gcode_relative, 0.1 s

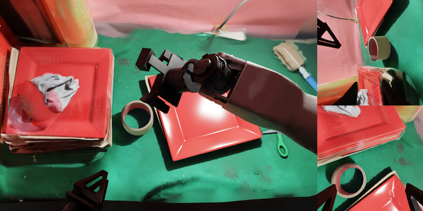R 505 58 163, 26 61 -75, 93 -37 1, 89. L 280 173 139, 78 -48 -39, -36 16 -92, 31. Camera 166 49 946, 34 -1 -94, -3 -100 0

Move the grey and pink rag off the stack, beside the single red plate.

T1 G91 G1 X1.0 Y6.8 Z-0.2 A-0.2 B0.0 C0.7 S89.2
T2 G91 G1 X-0.8 Y0.0 Z-1.1 A0.3 B0.1 C-0.6 S30.9
